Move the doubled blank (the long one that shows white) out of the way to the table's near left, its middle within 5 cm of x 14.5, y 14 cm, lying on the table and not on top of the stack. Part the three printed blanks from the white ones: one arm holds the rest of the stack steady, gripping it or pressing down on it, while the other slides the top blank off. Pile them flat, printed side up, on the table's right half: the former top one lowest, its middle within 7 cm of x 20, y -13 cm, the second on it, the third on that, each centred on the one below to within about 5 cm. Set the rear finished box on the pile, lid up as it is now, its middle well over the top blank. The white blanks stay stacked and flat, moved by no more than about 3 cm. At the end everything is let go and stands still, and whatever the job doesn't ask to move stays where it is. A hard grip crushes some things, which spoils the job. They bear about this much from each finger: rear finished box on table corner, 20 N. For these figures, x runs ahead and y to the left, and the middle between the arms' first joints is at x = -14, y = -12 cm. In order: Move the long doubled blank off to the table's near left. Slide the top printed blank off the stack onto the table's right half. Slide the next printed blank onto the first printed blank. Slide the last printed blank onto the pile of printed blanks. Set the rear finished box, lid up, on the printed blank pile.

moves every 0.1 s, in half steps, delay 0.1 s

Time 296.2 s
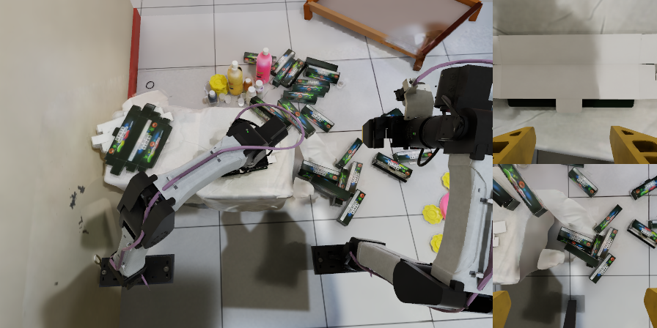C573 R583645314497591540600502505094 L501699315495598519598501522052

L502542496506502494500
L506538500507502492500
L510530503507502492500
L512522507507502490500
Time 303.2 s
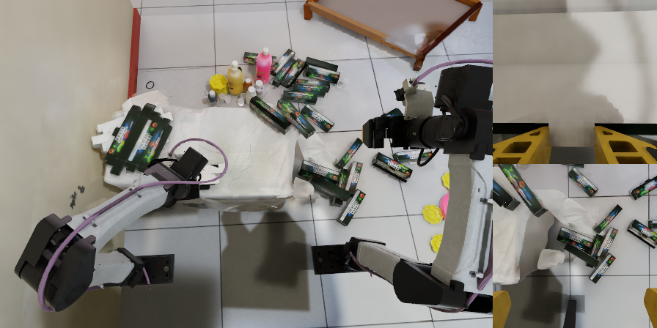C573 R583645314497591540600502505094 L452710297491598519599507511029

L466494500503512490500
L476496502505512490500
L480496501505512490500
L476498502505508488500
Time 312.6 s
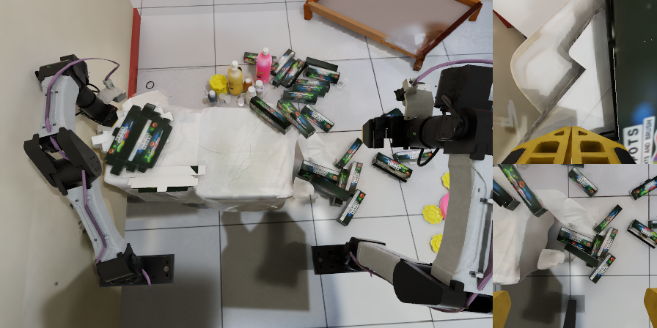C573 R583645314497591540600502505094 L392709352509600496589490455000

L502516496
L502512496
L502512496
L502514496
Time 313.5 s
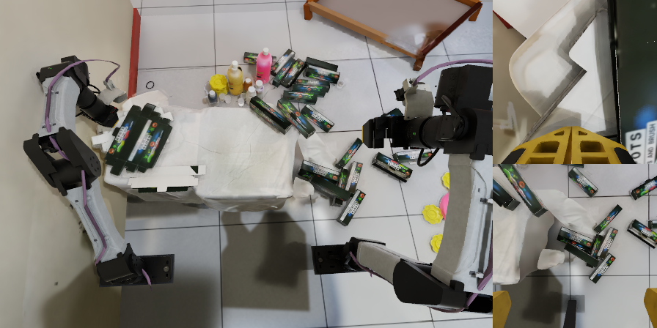C573 R583645314497591540600502505094 L392709352509600497588491454000

L500512496
L500512496
L502512496
L502510496
L500510496
L500510496
L500510496
L502510496
L500510496
L500510496
L502510496
L500510496
L500508496
R474510502506486496500 L504508494
R446522505513472491500 L509510491
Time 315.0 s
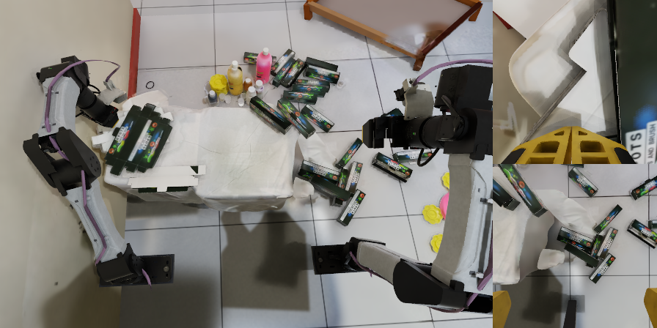C573 R583646314497591540600502505094 L392709352509600497588491454000

R426528507519460487495 L513508489
R423522511525456486495 L517508487
R427514521531458484495 L519508485494500498514
R428516527533458484500 L521508483492498499509
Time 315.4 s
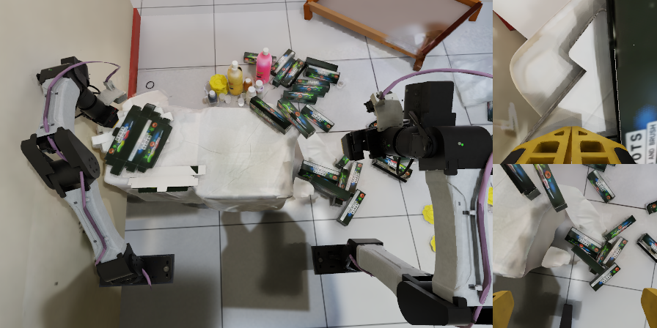C573 R571652313491590543597498526090 L392709352508600499588492454001

R426518527533456484500 L523508481492498499515
R428516529533458484500 L519508483492498499508
R426514529535458486495 L523506481492498499514
R424512529535458486495 L521506481492498499509
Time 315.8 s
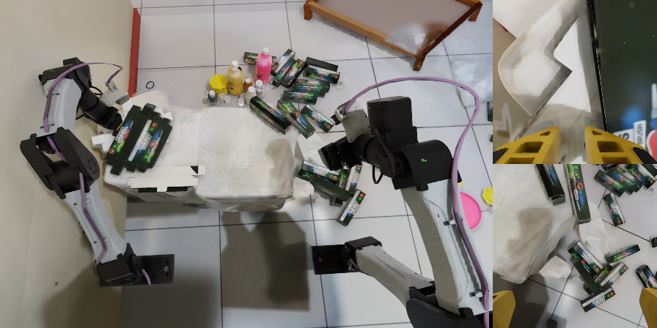C573 R558658314485586549587488548087 L394709351509600499588491454019

R424512527535456486495 L523506481492498499514
R422510527535456488500 L523506481492498499510
R422510527535456488500 L523506481492498501515
R420510527535456488500 L523506481492498501510
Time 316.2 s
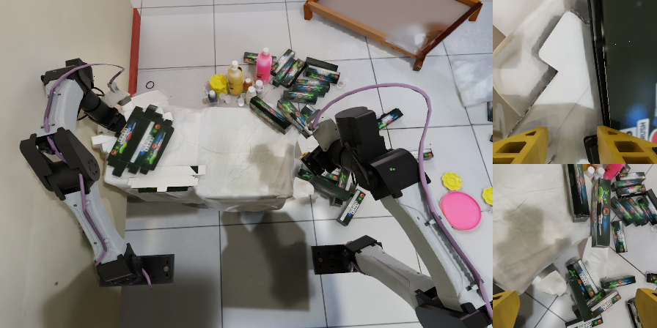C573 R545664315478581554572476565081 L396709350509600499588491453037

R418510527535456488494 L525506480492498501514
R414514528535456488494 L525506480494496498510
R414520528533456488495 L525506480492498499515
R413520526533454488500 L525506480492498499510
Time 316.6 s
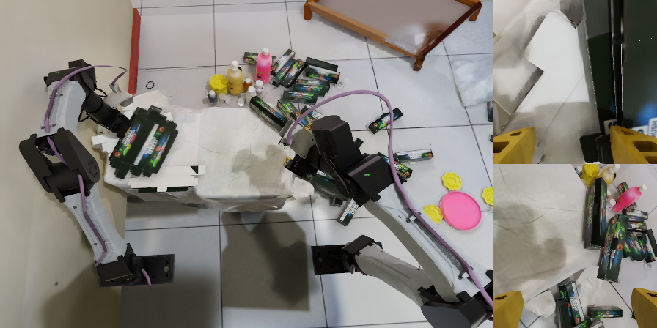C573 R532668316469576557552464577076 L397709349509600499588492454055

R411518526533454490500 L527506480492498499514
R409516524533454490500 L527506480492498499510
R407516522531452490495 L523506483492498499515
R407516518531452490495 L519506485492498499510
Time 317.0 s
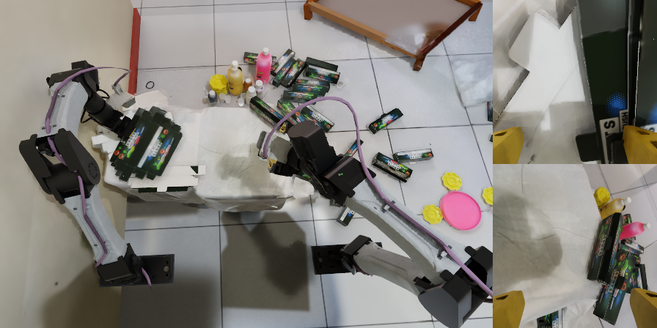C573 R520673318461572557531452582073 L399709348508600499588492453073

R407518516532450492494 L515506485494498498514
R405520512532448492500 L511506489494498498510
R402522510530448492500 L509498489494496498506
R400520508530448492500 L508488494
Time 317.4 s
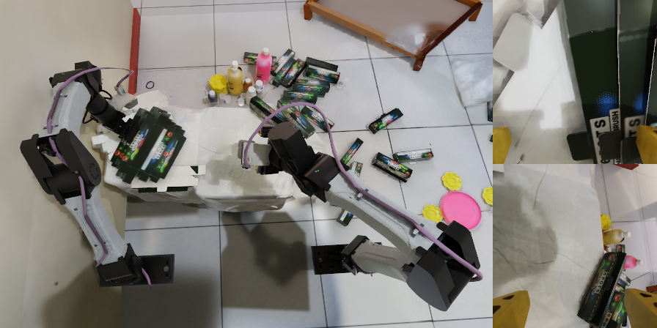C573 R508679320453569555507441580067 L401709347508600497588491453089

R400516508530448494495 L508480494
R398508510530446496495 L508470494
R395498513532446498495 L510462493
R391496513532446498500 L508454497
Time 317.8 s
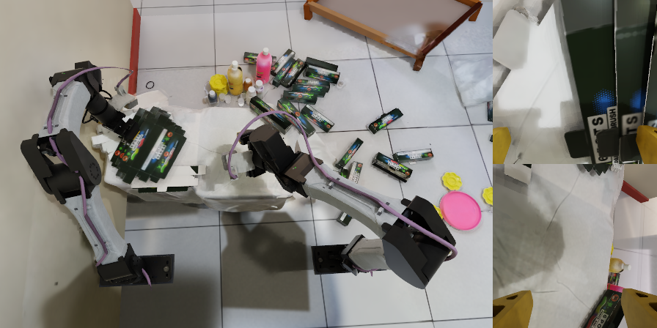C573 R496687321446569548483435574062 L401708346509599495588490453089

R390500509532446496500 L508454501
R394504507530444496500 L506456506
R396508505530444494495 L508466503504498502470
R400512502528444494495 L506468506506498504470
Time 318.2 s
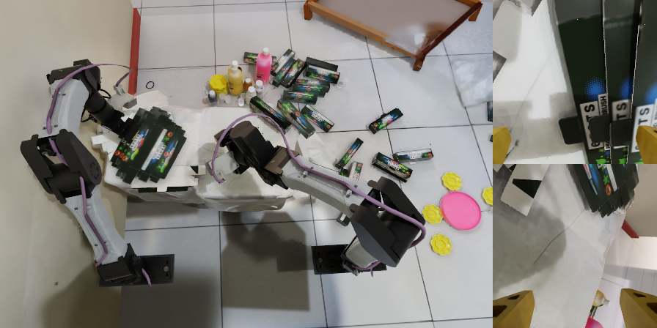C573 R482691323438567541462429559059 L402706344509599493588488454082

R426504499522460499500 L506470508508498503484
R432506496520462499500 L504470508508496505469
R438506496518464497500 L505468510510498505470
R432506498518464497500 L503464514512498507484
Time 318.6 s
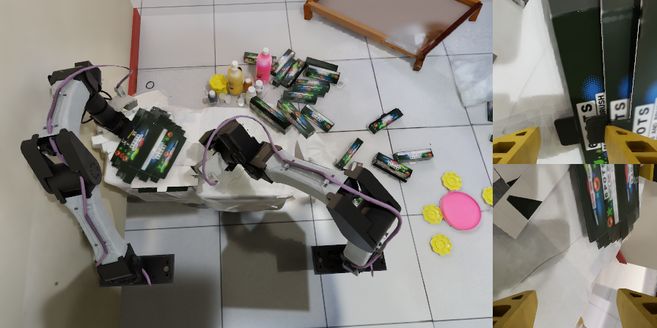C573 R472694324434566535449426544056 L402707344510599491588487454038

R449508493512472497500 L503460514512498507500
R459512489508476497494 L501456514512498507469
R465514488506478496494 L501454516514498507470
R463514490506478496500 L501456514514498507490
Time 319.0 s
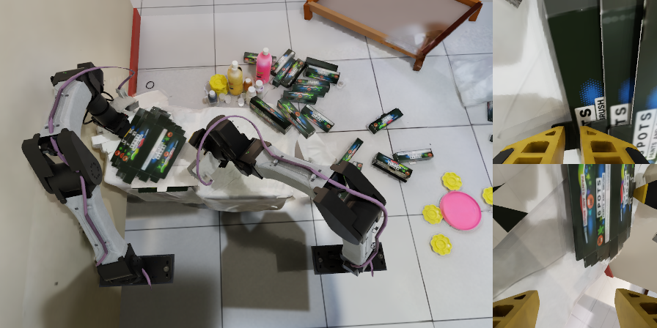C573 R465694325431565532444424532052 L402707344508599492588489454005

R465516488504480496500 L501466512510498505500
R469516488504482496500 L500484504504498504500
R471516488504482496500
R473516488502482496500 L500508498
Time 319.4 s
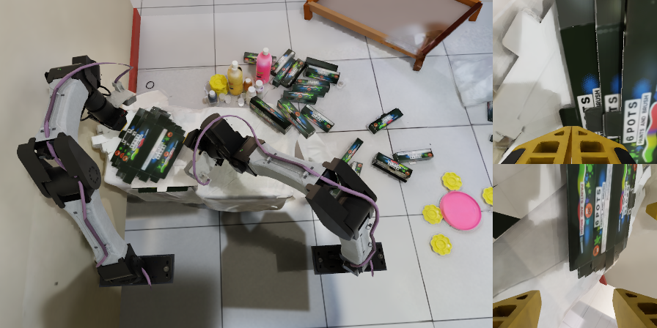C573 R461695325430565529440424526050 L402702345505600498589494455000

R473516488502484496500 L500508498
R479514487500486498500 L500508500
R483512487500490498500 L500508500
R487512487498492498500 L502508500
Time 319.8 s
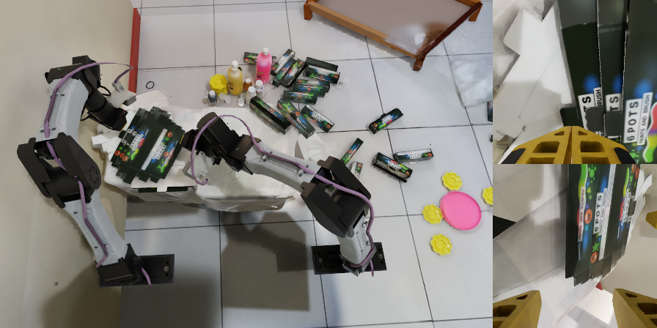C573 R459696325429565527438424521050 L402702345505600498589495455000

R487510487498494498500 L500508500
R487510489498494498500 L502508500
R487510489498494500500 L500508500
R491510491 L500506500
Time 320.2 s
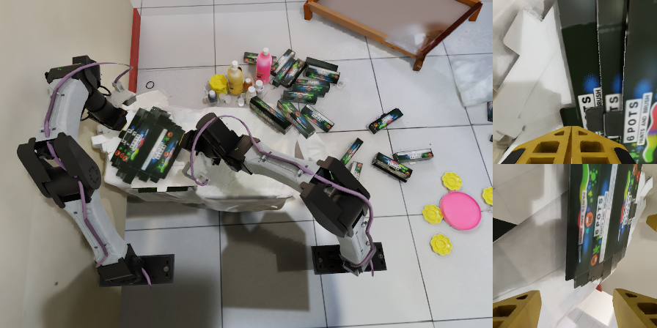C573 R458697325429566526438424521050 L402702345505600498589495455000

R496506492 L500506500
R498502496 L500506500
hold
hold
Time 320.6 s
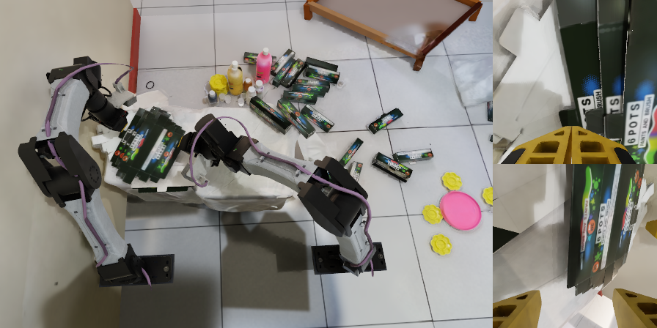C573 R458698324429566524437425520050 L402703345505600497589494455000

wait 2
L512500499
L524504498
L536506498
L542510495
R492516506 L540508495
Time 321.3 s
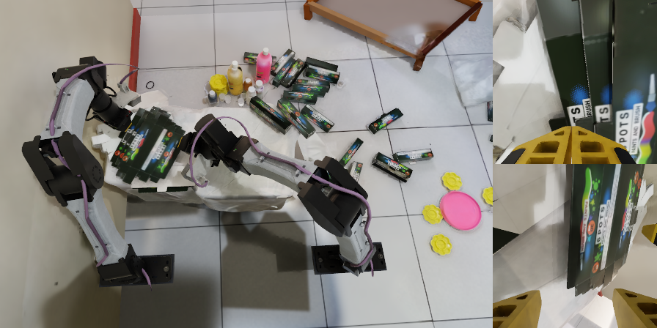C573 R457698323429566524437425520050 L406704345505600496588494454000

R485532511 L536502496
R479546515 L522500499506496502500
R475544518 L510498499506496502500
R477518517 L500492500508496499500
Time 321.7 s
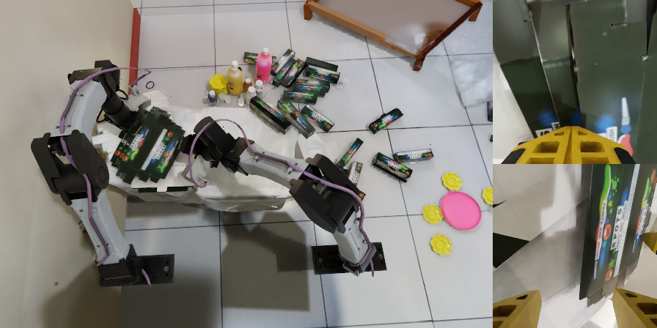C573 R456705324430567523436426521050 L412707345505600494588493453000

R477504517504500506500 L498486502508496499500
R479498517504500506500 L500488500506498500500
R479502517504500506500 L502488500506498500500
R483510513 L500490500506498500500
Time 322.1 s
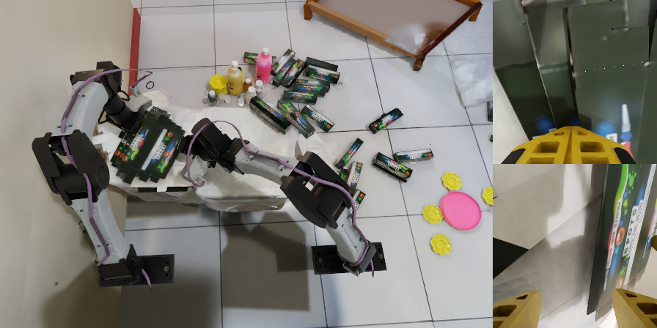C573 R454709326429567523436426521050 L412708345505600495588493454000

R489508509 L498492500506498500500
R490498507 L500494500506498500500
R490490507 L500498500506498500500
R492488506 L500502500506498500500
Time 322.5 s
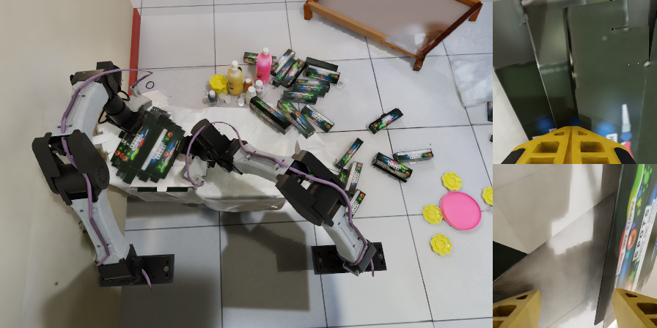C573 R453711327430567523436426521050 L412708345505600495588493454000

R492488506 L498506500506498500500
R494490506 L500508500
R494492504 L500512500
R496496502 L500512500
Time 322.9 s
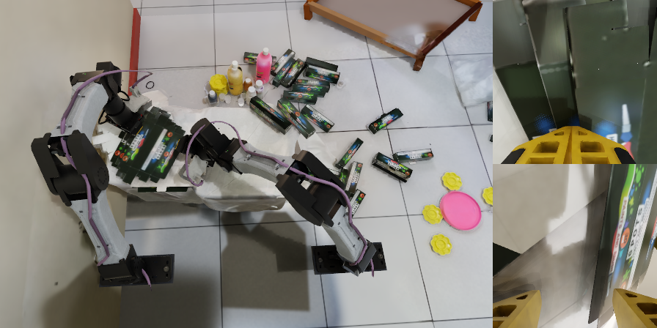C573 R452710327429566524437425520050 L412708345505600496588494454000

L500512500
L500512500
L500512498
L500512498
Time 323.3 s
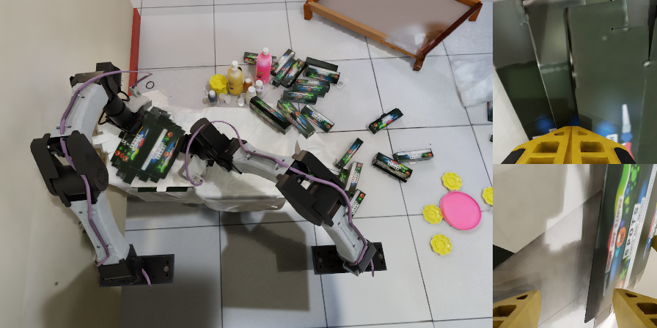C573 R452710327428566524437425520050 L412708345505600497588494454000

L500510498
L500512498
L500512498
L500510498
L502510498
L502512498
L500510498
L500510498
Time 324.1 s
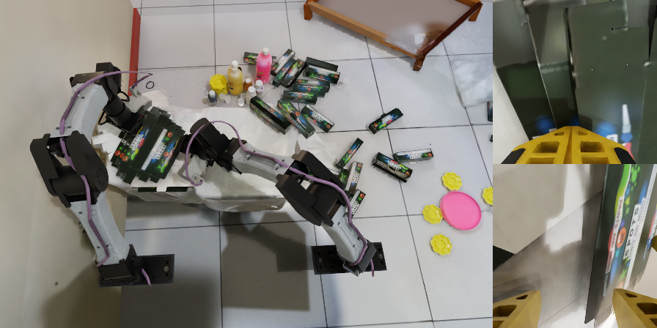C573 R452710327428566524437425520050 L412708345505600497588495454000

L502510498
R490494499500510500500 L502510498
R478488497500520500500 L502510498
R468488504500520500500 L500510498
R465494512498518498500 L500510498
R471506524498514496500 L502510498
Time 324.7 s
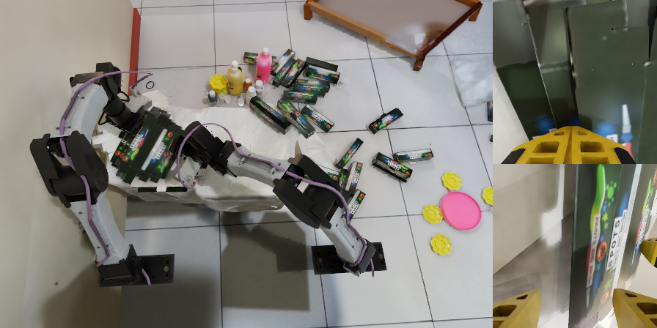C573 R446707326428564527440423521050 L412708345505600497588495454000

R482516529496512492500 L502510498
R499522518493510490500 L502510498
R509522509493510490500 L500510498
R516502503496508494500 L502510498
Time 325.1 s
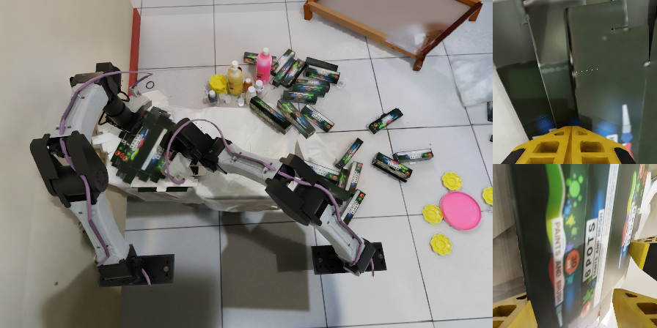C573 R441707329428563529441422522050 L412708345505600497588495454000

R514484503498508498500 L502510498
R512468503500508502500 L502510498
R512454503500506504500 L500510498
R514452503505506516487 L500510498
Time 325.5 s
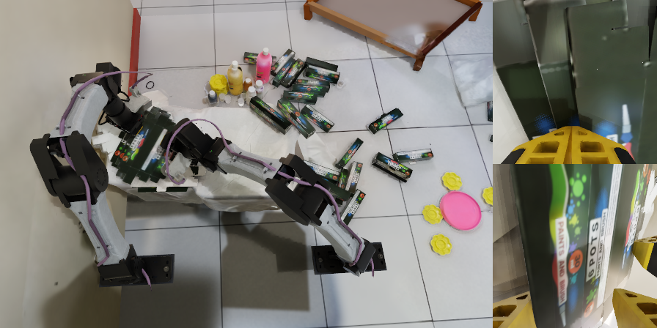C573 R441707329428564529441423523050 L412708345505600497588495454000

R514450503510506525487 L500510498
R514448503514506535481 L502510498
R507438510517504543487 L502510498
R501426512519504549481 L502510498
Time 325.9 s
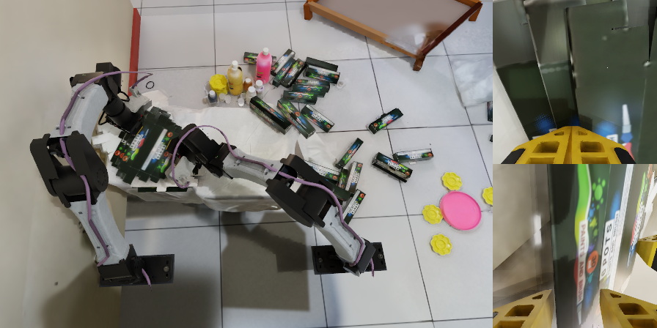C573 R443710327425559531445419522029 L412708345505600497588495454000

R499416514521504551487 L502510498
R499412514521504553480 L502510498
R503416514521504553487 L500510498
R507416514517504541492 L500510498
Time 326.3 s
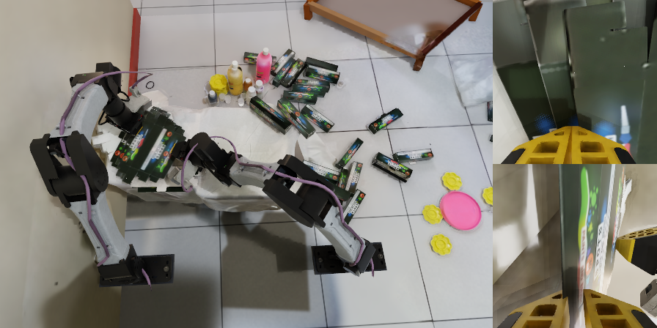C573 R443707327416541534462409515008 L412708345505600498589495454000

R511426511512504525494 L502512496
R524442504505504512500 L504512496
R536458500 L504512496
R542458497 L504510494
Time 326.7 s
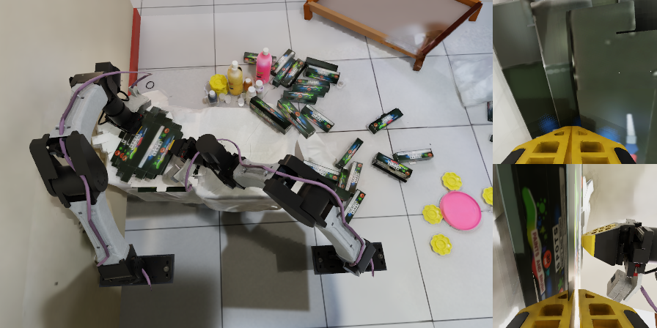C573 R442700327411527536475404510002 L411708345504600498589495454000

R536462502 L502510494
R532462506 L502510494
R533460508 L502510494
R534458506502504504499 L504510494
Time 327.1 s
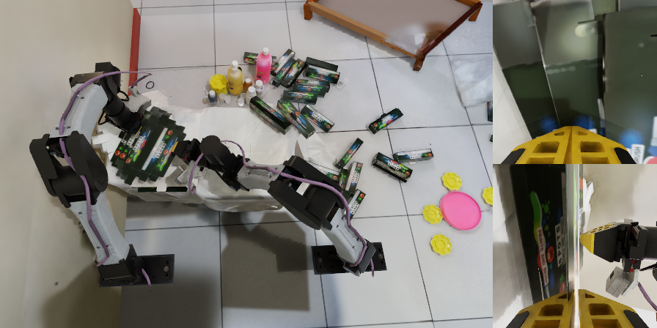C573 R445699325411528536474404511002 L411708345504600498589495454000

R534454506502504504499 L504510496
R532452506504504504499 L504510494
R530452506504504506499 L504510494
R527456508504504506499 L504510496
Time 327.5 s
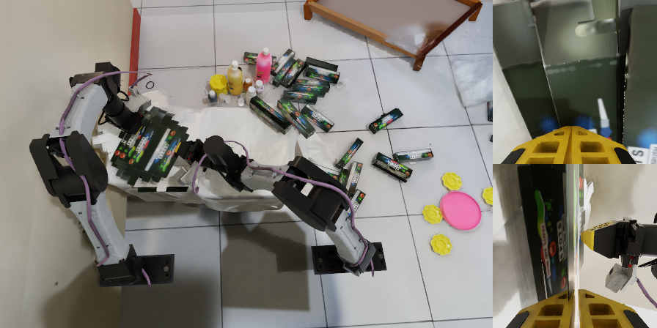C573 R447698324411529536473404512002 L411708345504600498589496454000

R523460511504504504499 L502510496
R519460513504504506499 L502510496
R519460513504504506499 L502510496
R519460513504504506499 L504510496
R519460513504506506499 L504510496
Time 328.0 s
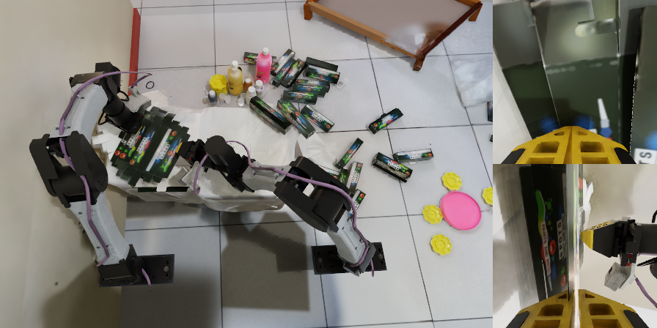C573 R448697324411529535473404512002 L411708345504600498589496454000

R515462511504504506499 L504510496
R508474507 L502510496
R502492502 L502510496
R502506500 L502510496
